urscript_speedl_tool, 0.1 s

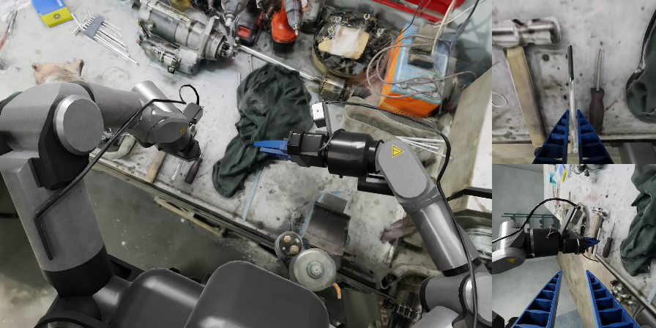R 36 769 257, -89 39 24, 39 92 -3, 33. L -173 951 290, 0 100 0, 92 0 -40, 10. Camera 996, 0 96 27, 100 0 0

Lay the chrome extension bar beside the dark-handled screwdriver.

speedl(in_tool([0.000, 0.000, 0.000, 0.00, 0.00, 0.00]), a=5) # right
rq_move(171) # right
speedl(in_tool([-0.002, 0.002, -0.003, 0.00, 0.00, 0.00]), a=5) # left
rq_move(255) # left
